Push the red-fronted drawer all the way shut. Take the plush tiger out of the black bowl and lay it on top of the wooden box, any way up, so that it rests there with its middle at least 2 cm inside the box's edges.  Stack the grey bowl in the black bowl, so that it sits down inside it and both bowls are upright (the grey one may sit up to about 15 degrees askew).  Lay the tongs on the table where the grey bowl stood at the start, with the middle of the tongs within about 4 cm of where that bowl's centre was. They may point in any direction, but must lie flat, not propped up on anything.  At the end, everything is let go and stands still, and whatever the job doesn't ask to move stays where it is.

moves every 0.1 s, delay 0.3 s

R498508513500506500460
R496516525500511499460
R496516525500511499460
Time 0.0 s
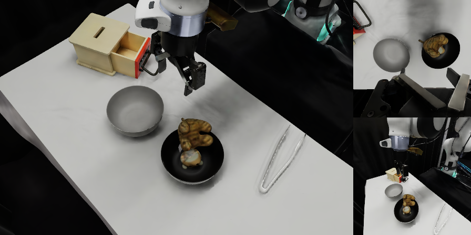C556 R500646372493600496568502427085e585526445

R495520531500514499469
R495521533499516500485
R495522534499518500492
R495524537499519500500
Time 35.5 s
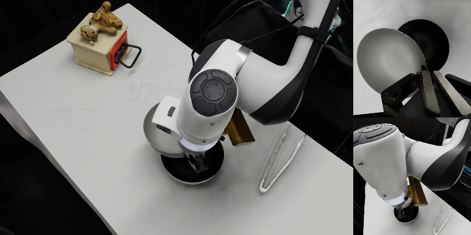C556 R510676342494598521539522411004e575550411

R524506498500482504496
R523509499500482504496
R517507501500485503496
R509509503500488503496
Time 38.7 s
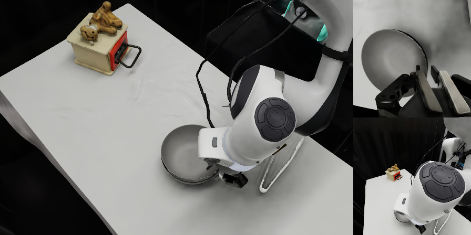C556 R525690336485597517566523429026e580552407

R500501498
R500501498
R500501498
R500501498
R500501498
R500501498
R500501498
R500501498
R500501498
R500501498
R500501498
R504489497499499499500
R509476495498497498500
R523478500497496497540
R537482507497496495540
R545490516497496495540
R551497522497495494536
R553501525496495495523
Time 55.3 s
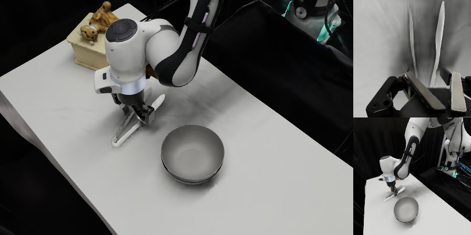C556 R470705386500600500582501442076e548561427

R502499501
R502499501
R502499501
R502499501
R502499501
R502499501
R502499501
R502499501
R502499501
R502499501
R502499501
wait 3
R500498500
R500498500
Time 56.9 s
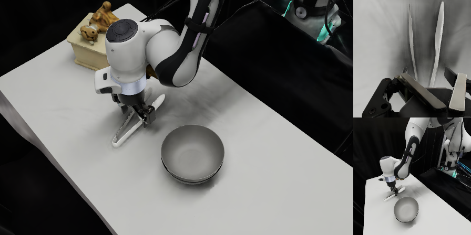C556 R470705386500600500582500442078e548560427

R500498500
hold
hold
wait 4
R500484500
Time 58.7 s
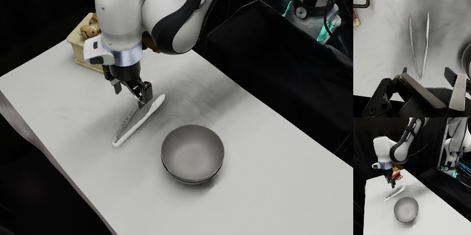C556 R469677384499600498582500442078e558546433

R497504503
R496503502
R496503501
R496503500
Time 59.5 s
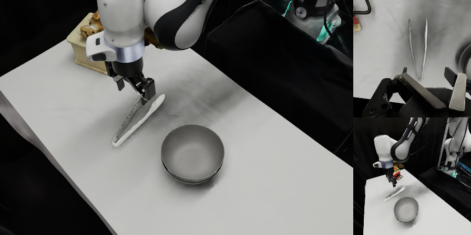C556 R471676386500600500582500442078e559544434

R496501500
R498500500
hold
hold
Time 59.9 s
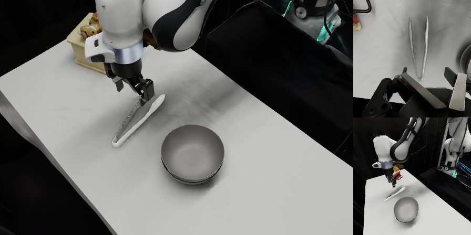C556 R470677386500600500582500442078e558545434

hold
hold
hold
hold
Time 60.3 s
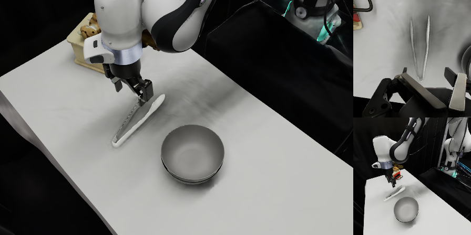C556 R470677386500600500582501443078e558545433

hold
hold
hold
hold
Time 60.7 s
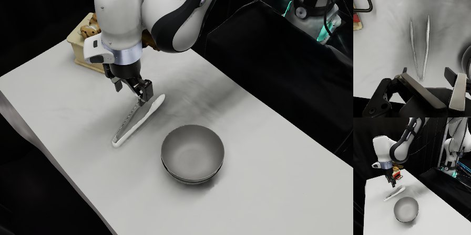C556 R470677386500600500582501442078e558545433

hold
hold
hold
hold
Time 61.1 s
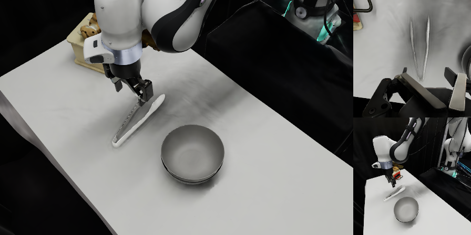C556 R470677386500600500582501442078e558545433

hold
hold
hold
hold
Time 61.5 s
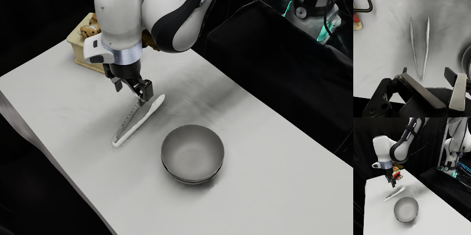C556 R470677386500600500582501442078e558545433

hold
hold
hold
hold
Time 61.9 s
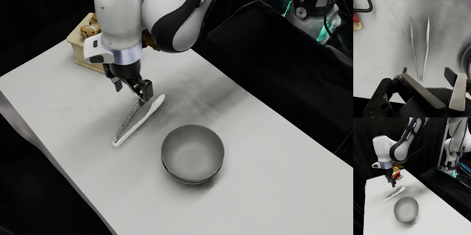C556 R470677386500600500582501442078e558545433

done
